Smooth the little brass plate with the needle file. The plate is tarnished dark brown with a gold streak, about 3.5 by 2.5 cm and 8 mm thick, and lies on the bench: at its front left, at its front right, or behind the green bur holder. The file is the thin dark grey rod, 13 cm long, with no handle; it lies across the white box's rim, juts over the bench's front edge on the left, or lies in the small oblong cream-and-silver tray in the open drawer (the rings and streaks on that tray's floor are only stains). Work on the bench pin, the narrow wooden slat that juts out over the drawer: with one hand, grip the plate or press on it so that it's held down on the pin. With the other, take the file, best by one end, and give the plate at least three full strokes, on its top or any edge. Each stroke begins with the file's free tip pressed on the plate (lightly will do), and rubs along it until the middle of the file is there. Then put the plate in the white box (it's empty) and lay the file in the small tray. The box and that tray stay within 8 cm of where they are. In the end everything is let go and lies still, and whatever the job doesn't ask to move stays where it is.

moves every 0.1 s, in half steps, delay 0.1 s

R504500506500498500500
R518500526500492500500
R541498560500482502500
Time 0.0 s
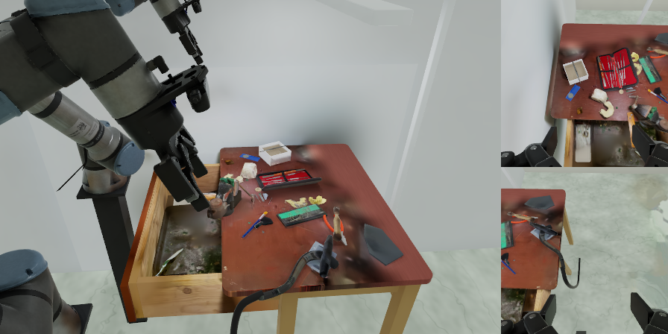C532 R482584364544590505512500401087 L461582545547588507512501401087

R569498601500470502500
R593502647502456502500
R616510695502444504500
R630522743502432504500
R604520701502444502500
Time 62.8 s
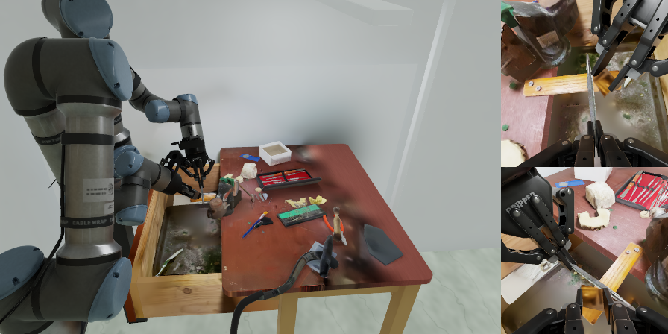C532 R454682499547571553574500433027 L456684512517584449402513489005

R502502496 L502502480
R502502498 L500502480
R500504498 L500502482
R500504498 L500502482
R500504498 L500502484
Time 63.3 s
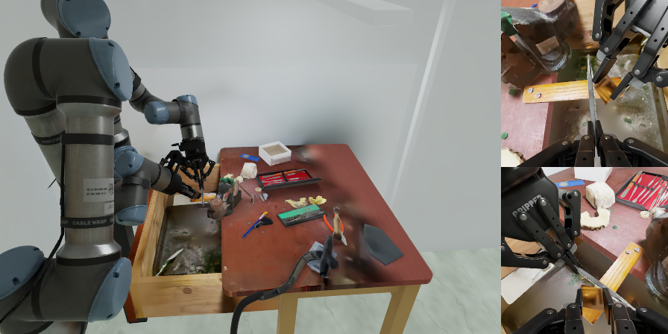C532 R454682499547571553574500433027 L457684509517584449402513489005

R500502498 L500502484
R500504498 L500502486
R500504496 L498502486
R502504496 L498502488
R502502496 L498502488
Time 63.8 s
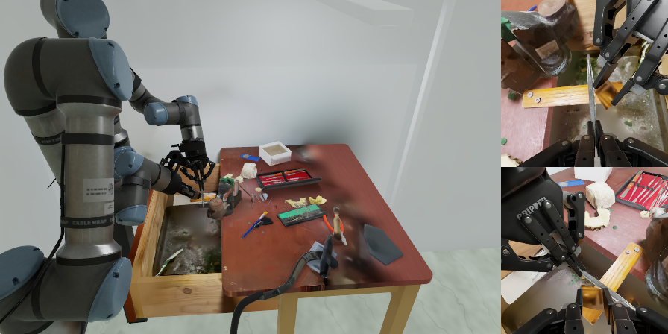C532 R454682499547571553574500433027 L457684508517584449402513489005

R502502498 L498502488
R500504498 L498502488
R500502498 L500502488
R500502496 L498502486
R502502496 L500502486
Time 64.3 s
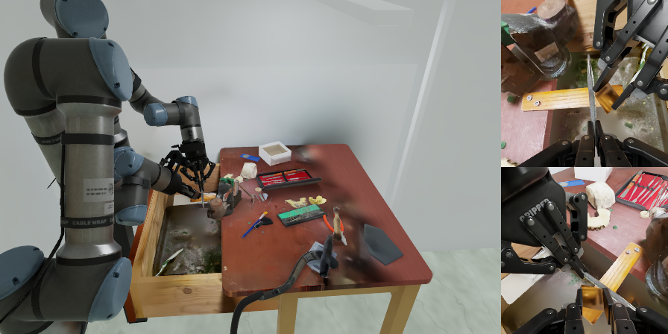C532 R454682499547571553574500433027 L457684507517584449402513489005

R502504496 L498502488
R502504498 L498502490
R502504498 L498502492
R502502498 L498502494
R502502498 L498502496
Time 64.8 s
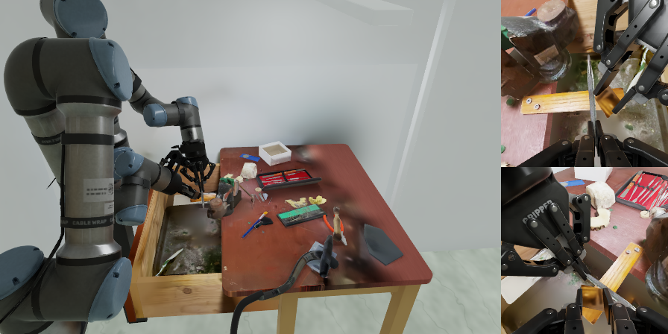C532 R454682499547571553574500433027 L457684505517584449402513489005

R502502496 L498502496
R502502496 L498502496
R502504496 L498502496
R502504496 L498502496
R502502496 L498500496
R502502498 L498500496
R502502498 L506502506
R502502496 L514502514
R502502496 L520502524
R502504496 L520494534
R500504496 L516486540
R500502498 L510486532
R500502498 L504482532
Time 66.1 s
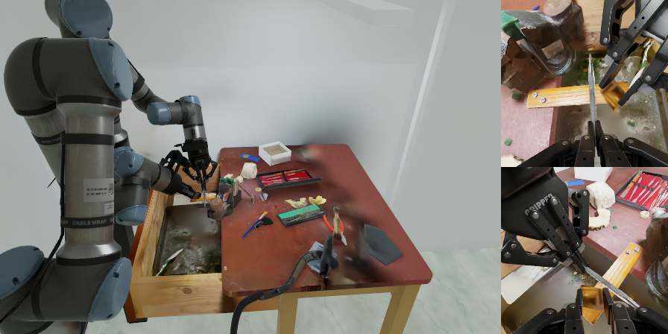C532 R454682499547571553574500433027 L459684508517584449401513489005

R500502498 L502480534
R500502496 L500476538
R500502496 L500474542
R500504496 L500472542
R500504498 L500472542
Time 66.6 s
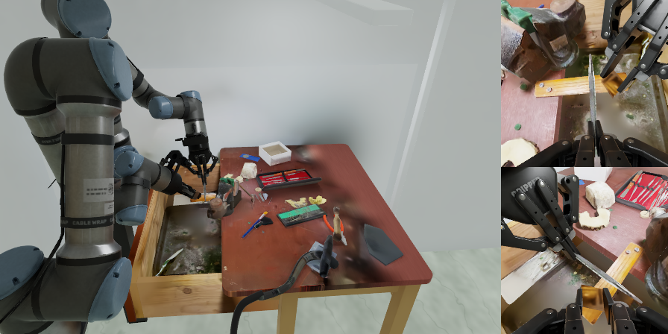C532 R454682499547571552574500433027 L459681513516584449401512489005

R500502498 L500472544
R500502498 L500472544
R500502498 L500472544
R500502498 L500472544
R500492498 L496462546502492502495
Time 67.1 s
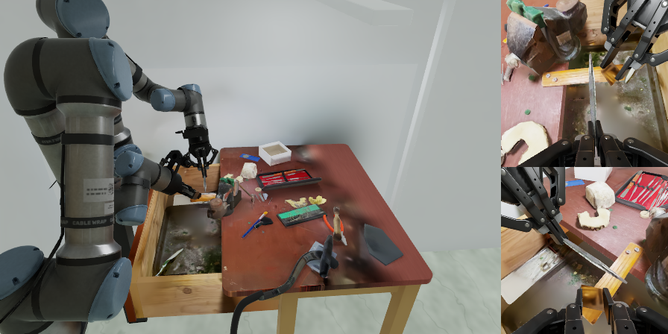C532 R454682499547571552574500433027 L459677520516584449401512489005

R500480498 L492454550504484506495
R500468498 L492458540504484506495
R500458498 L494466530504484506495
R500452498 L496474520502486504495
R500450498 L498482514502488504495
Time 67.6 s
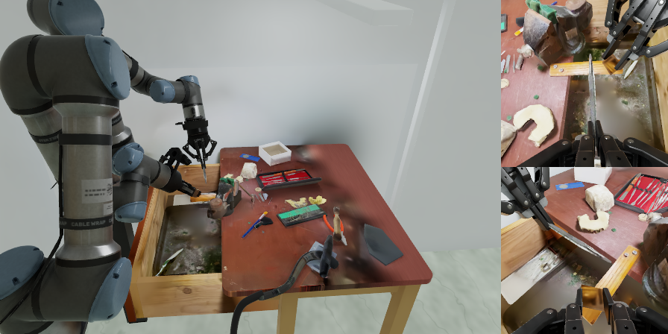C532 R454679498547571552574499433027 L458672526517585451402510483005

R500456498 L498486510502490502495
R502454500 L500490508502492502495
R502454500 L500492506
R502452500 L502496502
R502450500
